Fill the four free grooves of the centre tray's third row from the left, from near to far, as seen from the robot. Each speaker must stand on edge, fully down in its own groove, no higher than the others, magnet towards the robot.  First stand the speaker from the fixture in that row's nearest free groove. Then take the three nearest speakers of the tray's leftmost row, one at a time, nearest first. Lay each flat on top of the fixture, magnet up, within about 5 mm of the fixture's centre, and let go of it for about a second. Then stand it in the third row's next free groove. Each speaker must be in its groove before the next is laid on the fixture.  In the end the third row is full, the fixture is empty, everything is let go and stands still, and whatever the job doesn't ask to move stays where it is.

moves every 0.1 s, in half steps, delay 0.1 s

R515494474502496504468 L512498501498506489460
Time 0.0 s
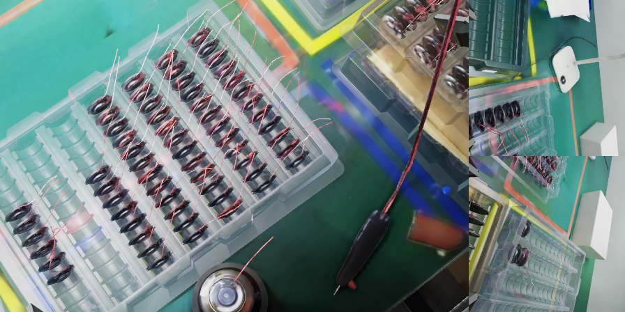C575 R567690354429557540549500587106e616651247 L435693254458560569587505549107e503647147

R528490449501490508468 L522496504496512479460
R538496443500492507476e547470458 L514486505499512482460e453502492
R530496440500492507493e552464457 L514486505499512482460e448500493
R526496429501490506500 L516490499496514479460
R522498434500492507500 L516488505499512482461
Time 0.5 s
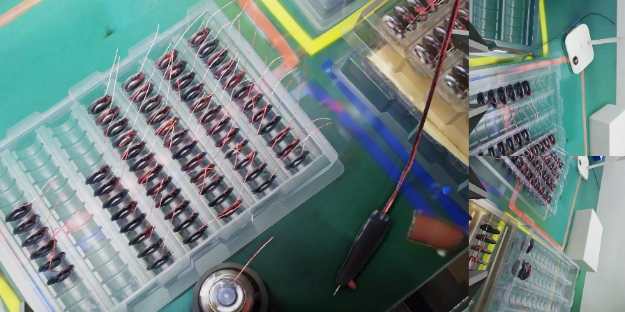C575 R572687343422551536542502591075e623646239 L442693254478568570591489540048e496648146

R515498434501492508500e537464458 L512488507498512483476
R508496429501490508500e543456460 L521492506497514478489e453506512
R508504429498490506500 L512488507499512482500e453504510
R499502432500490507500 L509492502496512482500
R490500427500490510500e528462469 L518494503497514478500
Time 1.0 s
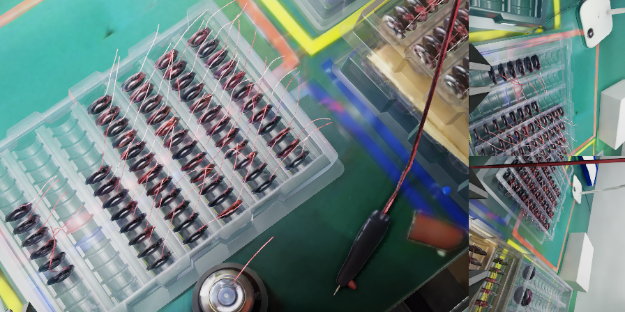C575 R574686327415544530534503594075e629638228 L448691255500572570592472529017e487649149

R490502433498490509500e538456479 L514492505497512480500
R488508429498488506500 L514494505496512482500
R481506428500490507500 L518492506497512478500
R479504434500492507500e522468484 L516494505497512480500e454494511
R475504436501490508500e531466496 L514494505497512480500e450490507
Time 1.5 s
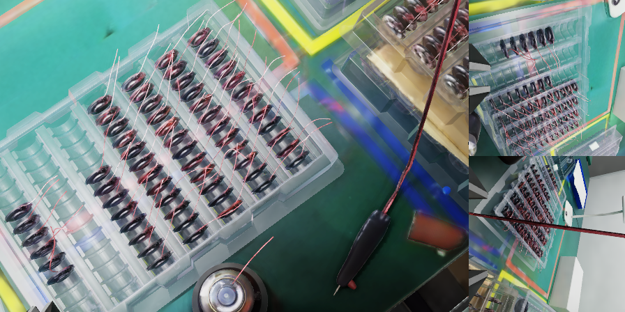C575 R570685311410536523526504596075e633631222 L455690256523572566587454519017e478651155

R471508428498486509500 L514498501496514479500
R472508437498490509500 L518496503497512480500
R468506443501492508500e514484501 L519496504497512480500
R463508440500490510500e520484510 L524496505497514478500e450486513
R466508439498488509500 L519498504496512479500e447480508
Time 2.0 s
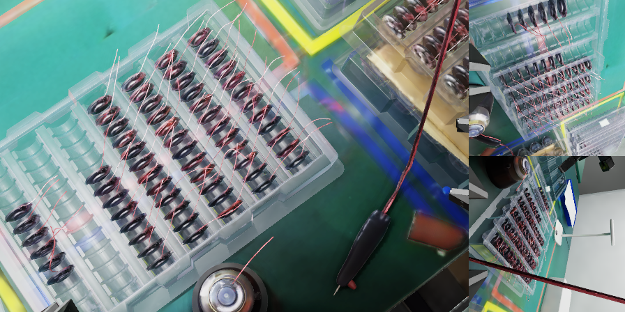C575 R562686296405528516517503598075e637627220 L461689256544567560578439511017e468649158

R461508446500490507500 L513502502494512481500
R454508445501490508500e503502510 L520500503497514478500
R456506452500492510500e508502516 L520498503497514480500
R454508451500488510500 L520500503496514479500e449476514
R446510452501488508500 L524498505495514476500e444470515
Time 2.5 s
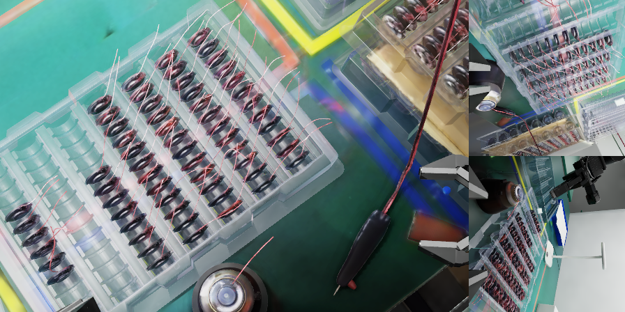C575 R552687283402521507508504600075e638627222 L467688257563557552565424504017e457645162

R448508459501490508500 L514504501496512482500
R446506462502490511500e493520520 L518500503496514482500
R442508461502490511500e491524528 L523500502496514479500
R448508463501488508500 L519500504496512479500e460476527
R444508465501490508500 L519502504496512479500e458474529
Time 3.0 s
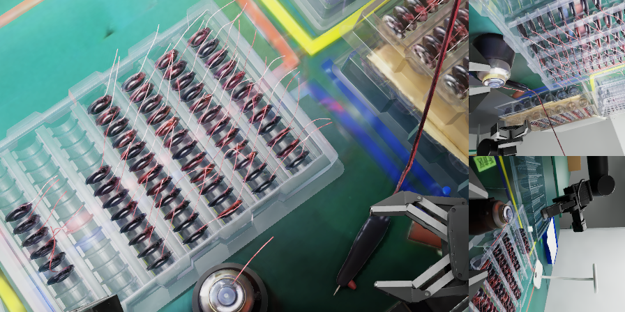C575 R539689273401513498499502600075e634632225 L473687258579544542549413500017e448640167

R437510468502490511500 L517504500496516479500
R440508473502490511500e477532528 L518500503496514482500
R438510479501492508500e479532534 L519500504497514480500
R434512475502490507500 L524500505497514478500
R438508476502492507500 L524502505497512480500
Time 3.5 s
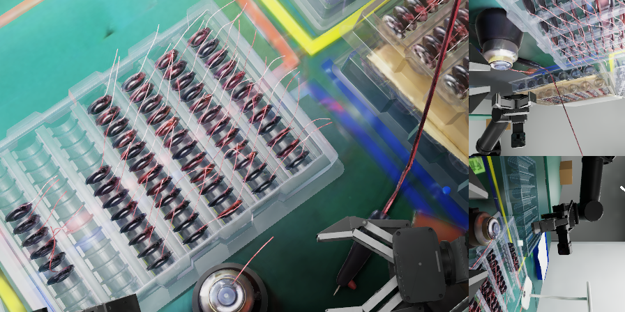C575 R525692265401506491491501600075e628640230 L478687258591529530531405498017e442637176

R444506488 L520500507498512483500e486490539
R450508493e484518525 L516502505496510485500e487488538
R458506493e491514528 L510502503497508488500
R468508489 L510502503498508489500
R473506492 L510502503499506492500
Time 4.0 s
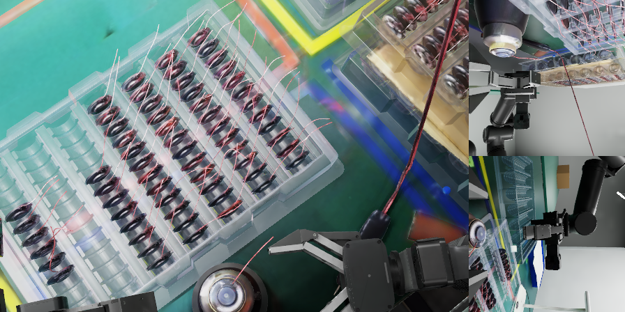C575 R513694262401503489489499599075e622645234 L483688258596515522516401499017e440636184

R478504496 L508500503499504494500
R487502498e503504522 L509500502499506492500
R494502498e511500528 L513500502498508489500
L515502504498508489500
L512502504498506489500
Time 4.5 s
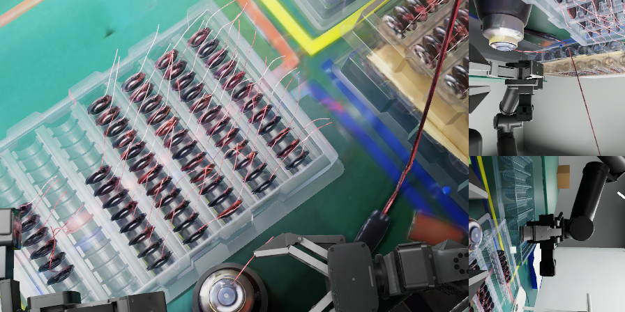C575 R509695262401503489488499599075e622646237 L485688258598507516507400499017e441637190

L513502502498506489500
L510502503499506492500
Re506500515 L506502502e496494515
Re506500515
hold
